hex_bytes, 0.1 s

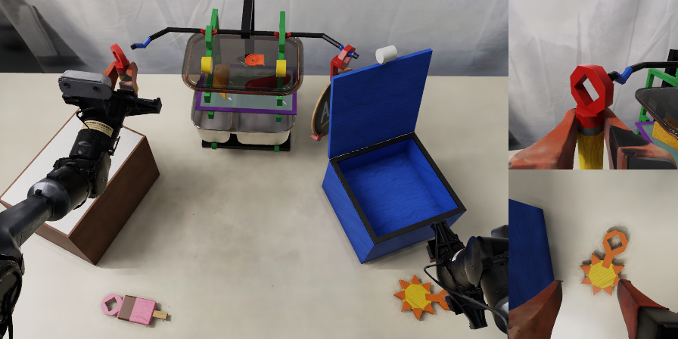R 327 739 221, 12 97 20, 23 17 -96, 57. L -226 586 543, 14 1 99, 99 -1 -14, 24. Camera 849, 0 86 50, 100 0 0

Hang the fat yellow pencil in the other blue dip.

81E81C8477AC7FB85472A800800800800800800E48
